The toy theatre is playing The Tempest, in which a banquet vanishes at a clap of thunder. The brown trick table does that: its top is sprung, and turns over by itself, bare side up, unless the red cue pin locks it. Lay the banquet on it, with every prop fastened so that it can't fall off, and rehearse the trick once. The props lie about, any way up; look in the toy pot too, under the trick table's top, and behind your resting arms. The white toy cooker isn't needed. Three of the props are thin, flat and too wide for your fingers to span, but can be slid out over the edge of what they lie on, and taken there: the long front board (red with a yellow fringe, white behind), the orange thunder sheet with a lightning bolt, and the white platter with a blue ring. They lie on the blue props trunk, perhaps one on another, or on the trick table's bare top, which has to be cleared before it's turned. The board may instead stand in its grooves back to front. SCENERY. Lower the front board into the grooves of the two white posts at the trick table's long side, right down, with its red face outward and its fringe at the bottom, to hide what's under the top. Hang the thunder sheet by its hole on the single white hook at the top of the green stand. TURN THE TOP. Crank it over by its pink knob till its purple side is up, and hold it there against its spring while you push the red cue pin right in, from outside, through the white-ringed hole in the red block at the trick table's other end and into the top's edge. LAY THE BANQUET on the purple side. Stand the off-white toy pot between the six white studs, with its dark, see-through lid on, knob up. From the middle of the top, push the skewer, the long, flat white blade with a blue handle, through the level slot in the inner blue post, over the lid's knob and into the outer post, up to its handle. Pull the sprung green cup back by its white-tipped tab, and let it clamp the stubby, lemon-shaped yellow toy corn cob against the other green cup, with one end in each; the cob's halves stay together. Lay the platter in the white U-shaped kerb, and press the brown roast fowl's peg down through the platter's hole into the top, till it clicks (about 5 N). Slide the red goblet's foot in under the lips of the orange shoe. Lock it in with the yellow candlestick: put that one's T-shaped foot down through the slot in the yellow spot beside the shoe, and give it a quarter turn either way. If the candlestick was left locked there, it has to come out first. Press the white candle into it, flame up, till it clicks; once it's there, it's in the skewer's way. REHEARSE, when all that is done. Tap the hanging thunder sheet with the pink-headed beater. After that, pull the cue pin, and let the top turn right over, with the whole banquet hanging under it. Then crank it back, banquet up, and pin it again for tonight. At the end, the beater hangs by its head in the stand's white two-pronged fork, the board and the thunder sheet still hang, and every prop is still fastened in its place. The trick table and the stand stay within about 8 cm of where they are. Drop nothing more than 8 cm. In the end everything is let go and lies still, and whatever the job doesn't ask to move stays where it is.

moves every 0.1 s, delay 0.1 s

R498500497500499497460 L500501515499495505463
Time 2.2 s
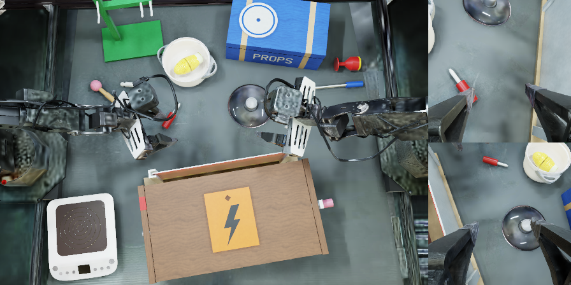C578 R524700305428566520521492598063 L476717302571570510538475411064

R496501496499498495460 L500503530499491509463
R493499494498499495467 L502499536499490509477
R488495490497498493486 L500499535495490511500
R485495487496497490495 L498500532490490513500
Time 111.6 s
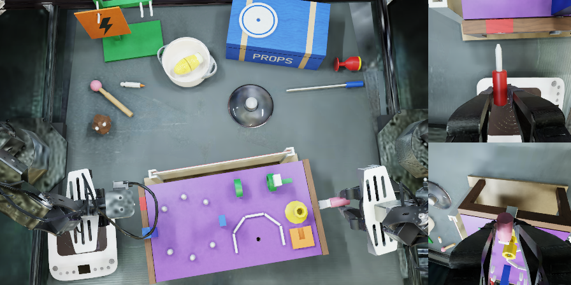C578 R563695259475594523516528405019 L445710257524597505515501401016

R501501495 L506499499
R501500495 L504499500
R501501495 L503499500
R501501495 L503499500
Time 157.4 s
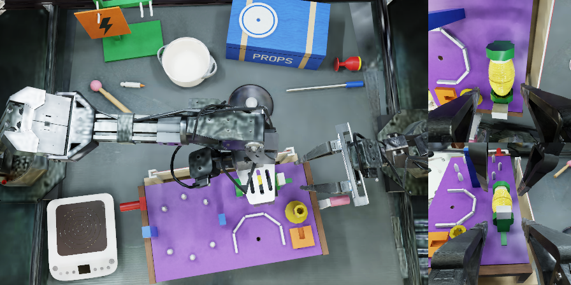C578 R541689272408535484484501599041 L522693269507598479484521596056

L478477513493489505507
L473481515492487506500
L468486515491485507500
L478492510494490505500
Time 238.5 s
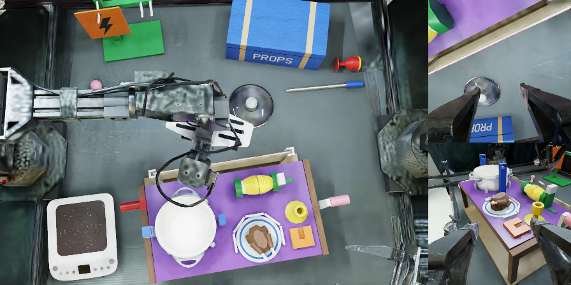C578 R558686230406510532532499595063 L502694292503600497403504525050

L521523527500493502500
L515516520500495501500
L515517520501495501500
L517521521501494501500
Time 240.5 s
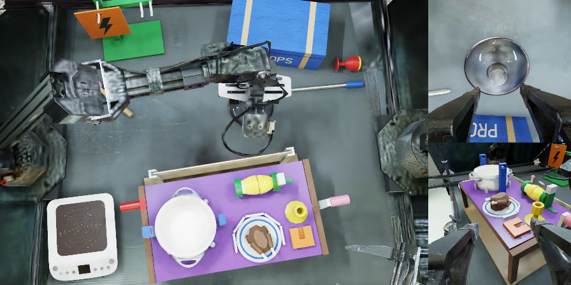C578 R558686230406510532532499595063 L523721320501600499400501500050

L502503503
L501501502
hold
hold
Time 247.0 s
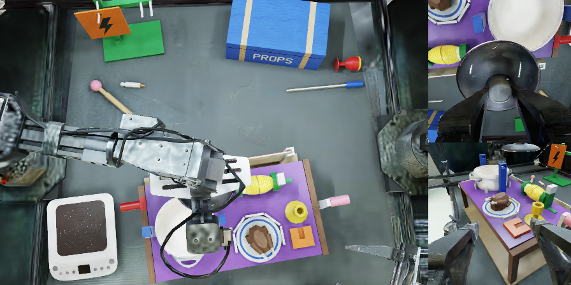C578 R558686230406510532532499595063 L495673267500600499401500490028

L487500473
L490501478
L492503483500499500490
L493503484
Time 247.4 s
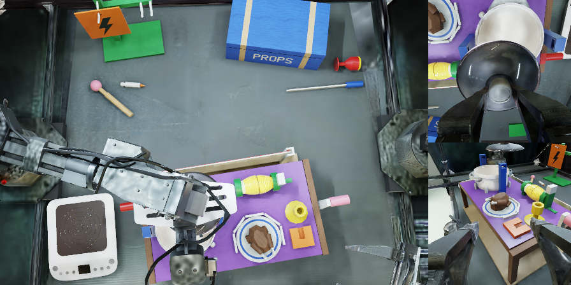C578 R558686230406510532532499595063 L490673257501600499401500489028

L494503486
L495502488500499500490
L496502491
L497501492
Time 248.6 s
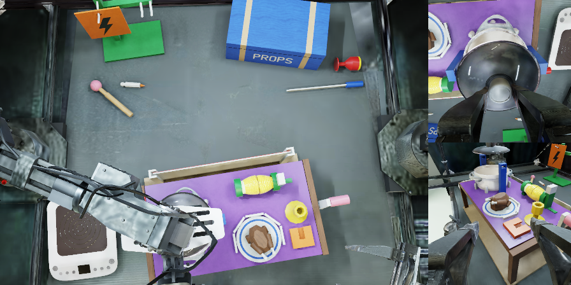C578 R558686230406510532532499595063 L486675248500600499401500487028

L502501500
L502500501
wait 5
L502510500
L501519500499500500490
L500518501
L500515501
L499514502
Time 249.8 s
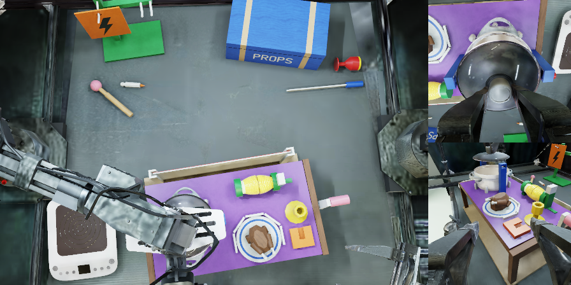C578 R558686230406510532532499595063 L487680248501600498401500487028

L499514502
L499509502
L499507502
L499507502
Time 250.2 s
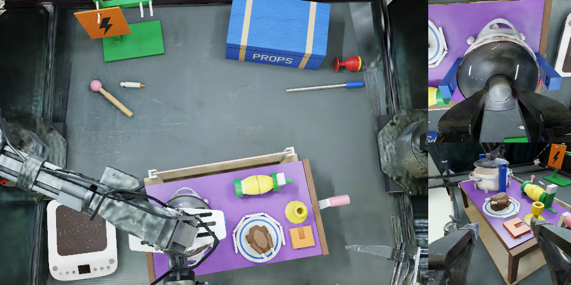C578 R558686230406510532532499595063 L487684248501600498401500487028

L499507502
L499508502
L499508502
L499506502
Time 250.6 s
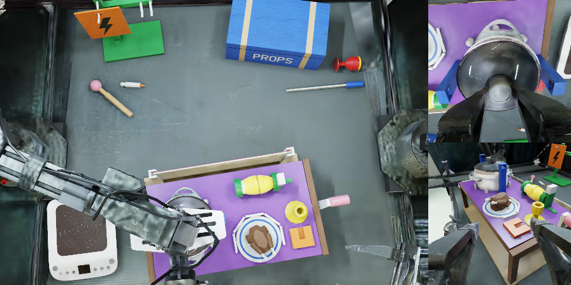C578 R558686230406510532532499595063 L487687248501600498401500487028

L498503502
L499502502
L499500502
L499500502
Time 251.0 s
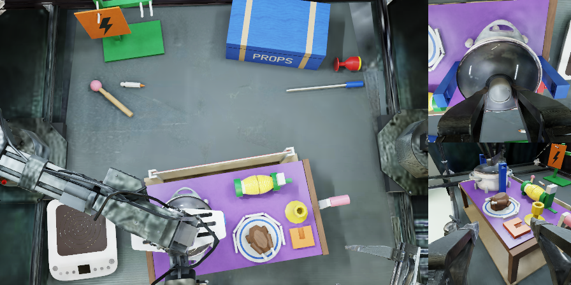C578 R558686230406510532532499595063 L487688248501600498401500487028

L498501502
L499500502
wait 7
L500501501
hold
hold
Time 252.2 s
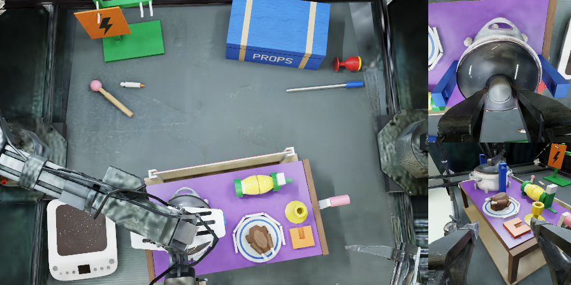C578 R558686230406510532532499595063 L487688248500600498401500487028

L499503500
L499506499
L500507499
L500508499
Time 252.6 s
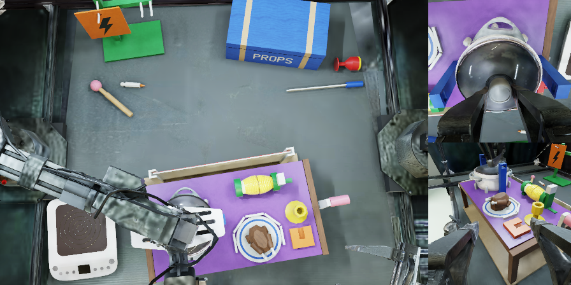C578 R558686230406510532532499595063 L486689248501600498401500487028

L500508499
L500508499
L500508499
L500508499
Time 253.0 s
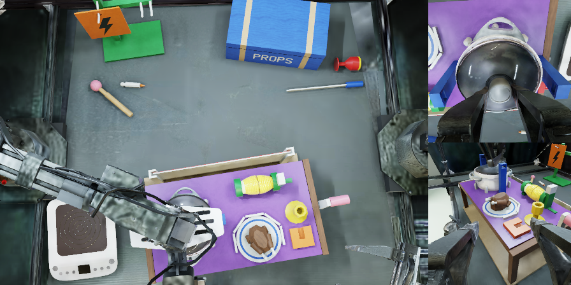C578 R558686230406510532532499595063 L486689249502600498401501487028

L500508498
L500508499
L500508499
L500508499
L500508499
L500507499
L500508499
L500507499
L500507500
L500507499
L500507499501500501514
L500507499501500501514
L500506500501500502512
L500503499
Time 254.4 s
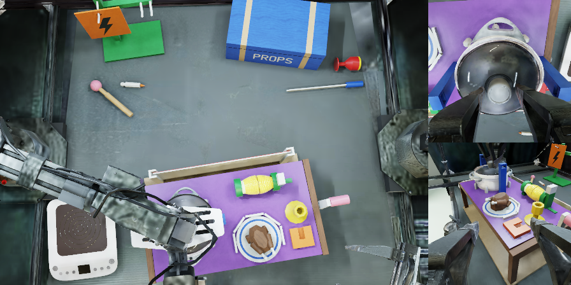C578 R558686230406510532532499595063 L486690248502600498401501487039

L500503499
L500503500
L500503500
L500503499
L500503500
L500496499
L500489500
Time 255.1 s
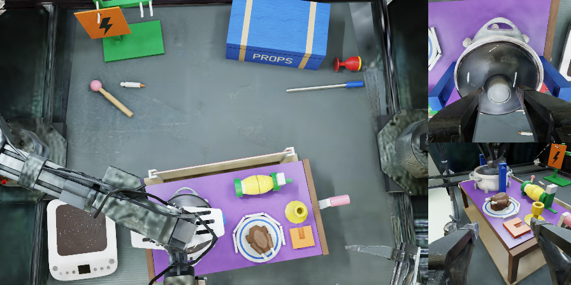C578 R558686230406510532532499595063 L486690248501600498401501487040

L501476500
L502466500
L502472499
L501484499
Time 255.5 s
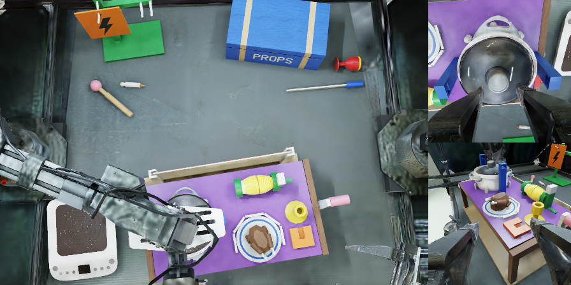C578 R558686230406510532532499595063 L486684249499600499401499487040

L502492499
L502495499
L502494499
L502494499
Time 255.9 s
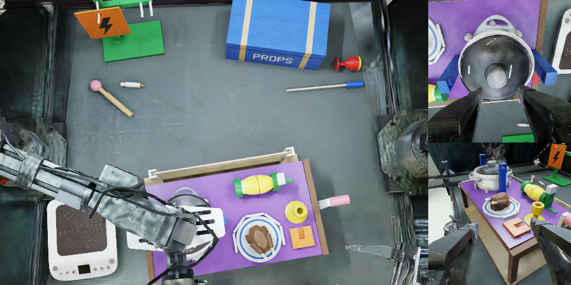C578 R558686230406510532532499595063 L486682249499600499401499487040

L501495499
L500497499
hold
hold
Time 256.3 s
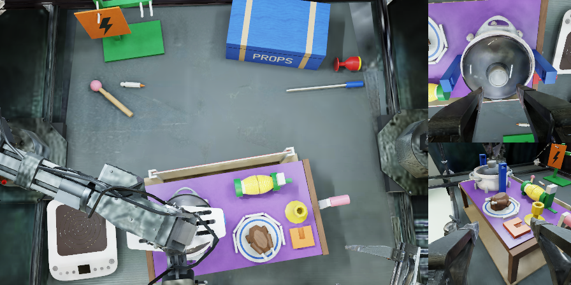C578 R558686230406510532532499595063 L486681249500600498401500487040

hold
L501505499503500499500
L501511498506500499500
L500514497506500500500
L498517496505501501500
L497516498504501501500
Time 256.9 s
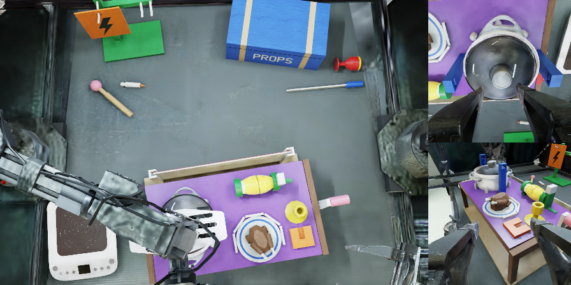C578 R558686230406510532532499595063 L487683248502600503401502486040

L497515499504500501500
L497512499503501502500
L497512499
L497514500
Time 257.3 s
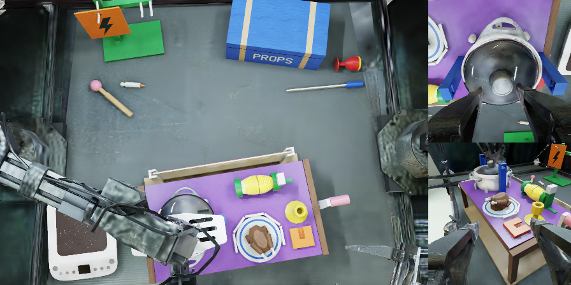C578 R558686230406510532532499595063 L487686248502600505401502486040

L497514500
L497511500
L497508500
L497506501
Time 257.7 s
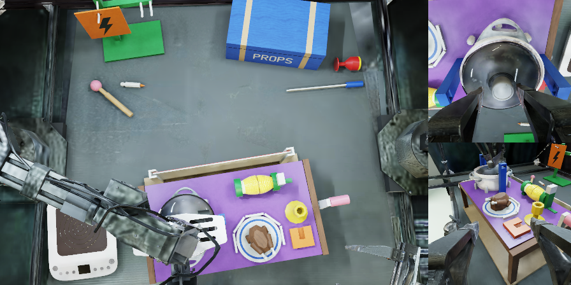C578 R558686230406510532532499595063 L487688248502600505401502486040

L497506500
L497506500
L497506501
L497505500
L498503499
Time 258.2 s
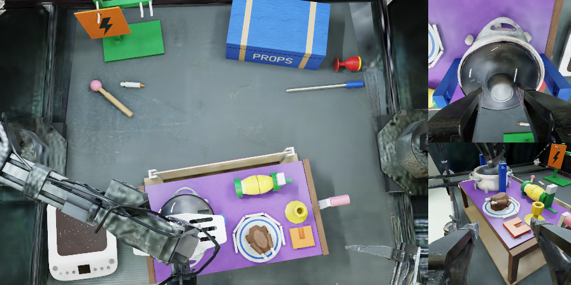C578 R558686230406510532532499595063 L487689248501600506401501486040

hold
hold
hold
hold
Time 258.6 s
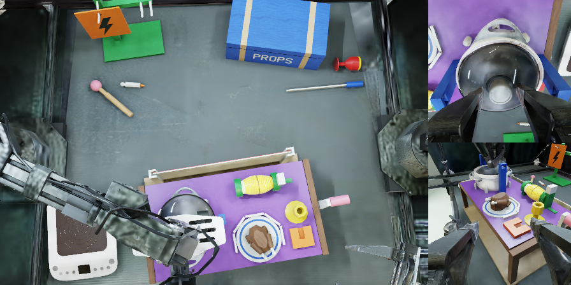C578 R558686230406510532532499595063 L487689248500600506401501487040

hold
L500500500500500499460
L500501500500500500460
L500500500500500500474
L500500500500499500474
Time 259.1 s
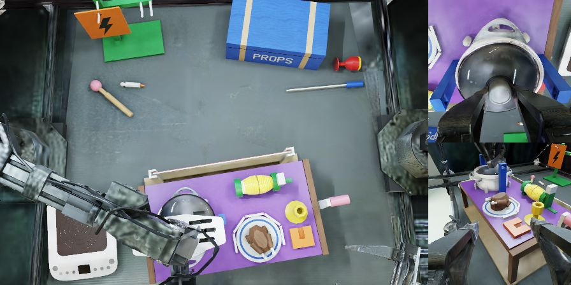C578 R558686230406510532532499595063 L487690248500600507401501487027

L500500501500499500474
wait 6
L500500499
L500500497
L499500496
L499500496
L500500496
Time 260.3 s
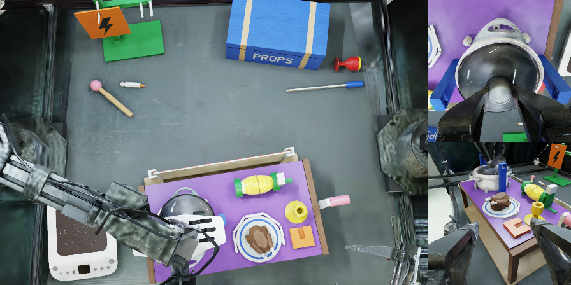C578 R558686230406510532532499595063 L487690248500600507401501486027

L500500496
L499500496498501500490
L500501497496501500490
L500502497495501500490
L500503498494501499490
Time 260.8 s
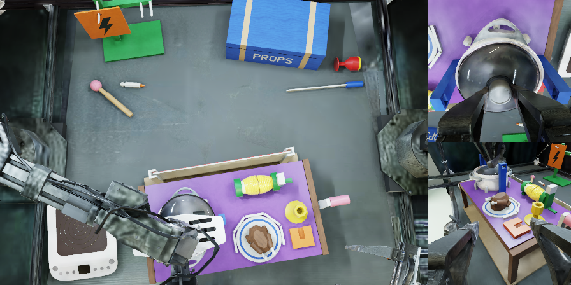C578 R558686230406510532532499595063 L487690248500600505401501486027

L499504498493501499490
L500505498493501500490
L499504498496501501490
L499504498
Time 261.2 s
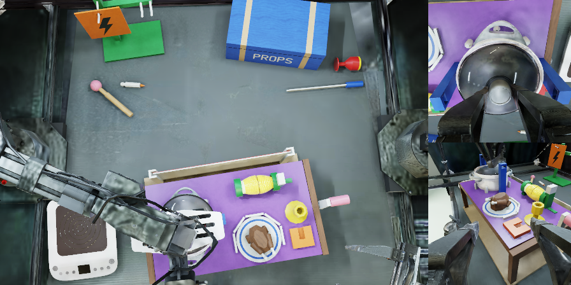C578 R558686230406510532532499595063 L487690248502600499401502486027

L499504499
L499504498
L499504499
L499504499
L499504499
L499504499
L499504499
L499504498
L499505499
L499505499
L500502499
L500500499
L500497500499500500490
L501496499500500499490
L501496499496500498490
L500495498492500496490
L500496498493500496490
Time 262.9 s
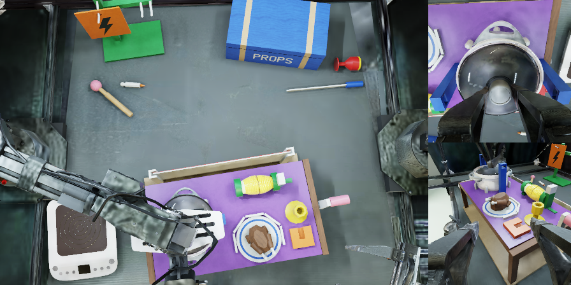C578 R558686230406510532532499595063 L487690247503600497401502486027

L500497498496500497490
L500498499
L499496500
L499496500
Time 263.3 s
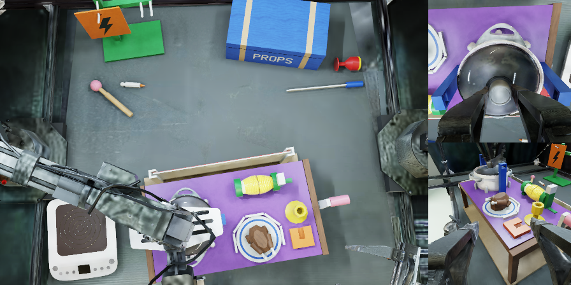C578 R558686230406510532532499595063 L487690247505600493401504485027

L499496500
L500496500
L500496500
L500497500
hold
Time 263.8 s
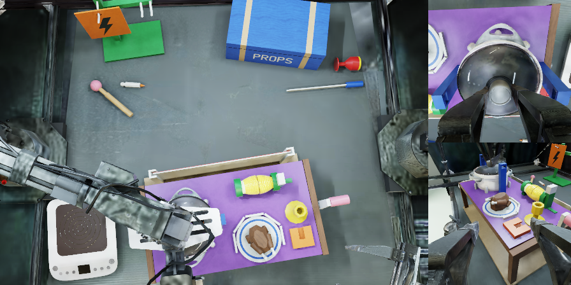C578 R558686230406510532532499595063 L487689247506600493401505485027

hold
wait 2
L500500500498500501490
L500501501497500503490
L500501502497499504490
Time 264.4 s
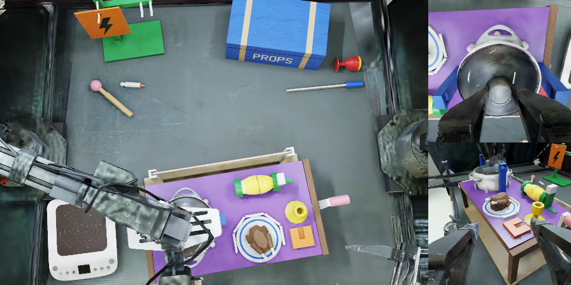C578 R558686230406510532532499595063 L486689246505599491401504486027

L502501502496499504490
L503501500497499502490
L504503501
L503506501
